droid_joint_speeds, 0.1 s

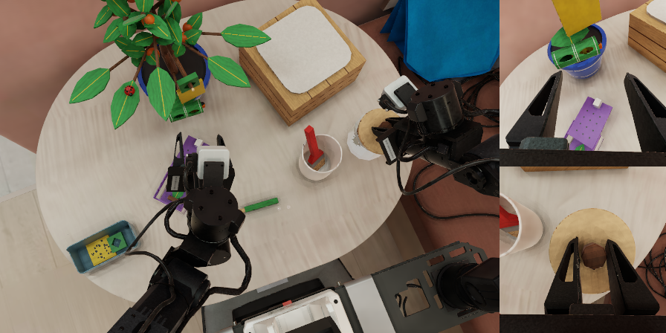R joints 11 89 -47 12 0 -1, 315 -257 134, 54 12 -83, 23 -97 1, 21. L joints -48 105 -51 -31 33 3, 375 63 201, 92 -19 -35, -29 -93 -24, 60. Camera 165 54 910, 21 -7 -98, -34 -94 0

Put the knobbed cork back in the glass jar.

[-0.01, 0.11, 0.10, -0.22, -0.01, 0.00, 0.93, 0.83, -0.26, 0.53, 0.29, -1.60, 0.48, 0.26]
